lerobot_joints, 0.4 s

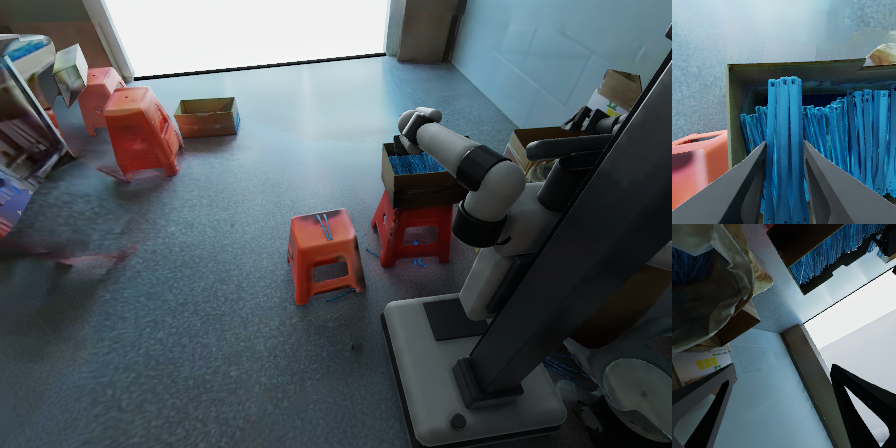R joints 48 67 125 -141 26 -40 -85, 283 -261 803, 77 3 -64, 33 84 43, 89. L joints -83 10 -103 -48 132 23 19, 596 114 541, 53 -3 -85, -3 -100 1, 34. Camera -487 498 1375, 67 -8 -74, -12 -99 0
{"right_j1.pos": 48.3, "right_j2.pos": 67.3, "right_j3.pos": 125.4, "right_j4.pos": -141.3, "right_j5.pos": 25.9, "right_j6.pos": -39.7, "right_j7.pos": -85.3, "right_grip.pos": 99, "left_j1.pos": -83.4, "left_j2.pos": 9.7, "left_j3.pos": -102.6, "left_j4.pos": -48.2, "left_j5.pos": 132.2, "left_j6.pos": 22.9, "left_j7.pos": 19.0, "left_grip.pos": 37}

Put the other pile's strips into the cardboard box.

{"right_j1.pos": 48.3, "right_j2.pos": 67.3, "right_j3.pos": 125.4, "right_j4.pos": -141.3, "right_j5.pos": 25.9, "right_j6.pos": -39.7, "right_j7.pos": -85.3, "right_grip.pos": 99, "left_j1.pos": -80.0, "left_j2.pos": 7.0, "left_j3.pos": -104.0, "left_j4.pos": -45.0, "left_j5.pos": 131.9, "left_j6.pos": 20.7, "left_j7.pos": 18.9, "left_grip.pos": 35}
